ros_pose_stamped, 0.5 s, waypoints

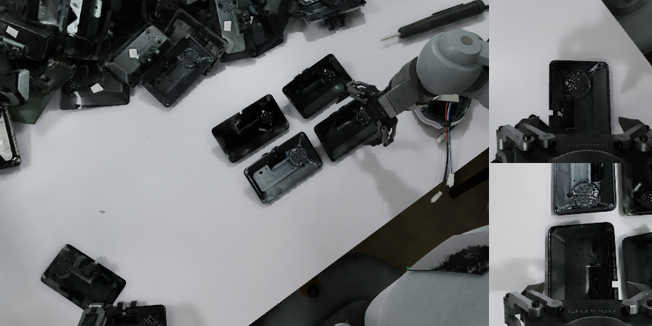R 363 -191 28, 25 25 -94, 97 0 25, 102. L 272 421 56, 11 -32 -94, -82 50 -27, 100. Camera 162 222 947, 27 -18 -95, -57 -82 0
right_pose: {position: {x: 0.3625, y: -0.1909, z: 0.0280}, orientation: {x: 0.683, y: 0.709, z: 0.177, w: 0.003}}
right_gripper: {position: 0.1016}
left_pose: {position: {x: 0.2723, y: 0.4207, z: 0.0564}, orientation: {x: 0.470, y: -0.866, z: 0.171, w: 0.030}}
left_gripper: {position: 0.1004}

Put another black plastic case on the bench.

right_pose: {position: {x: 0.3497, y: -0.2037, z: 0.0949}, orientation: {x: 0.683, y: 0.708, z: 0.178, w: 0.003}}
right_gripper: {position: 0.1018}
left_pose: {position: {x: 0.2765, y: 0.4101, z: 0.0217}, orientation: {x: 0.474, y: -0.862, z: 0.176, w: 0.033}}
left_gripper: {position: 0.1015}
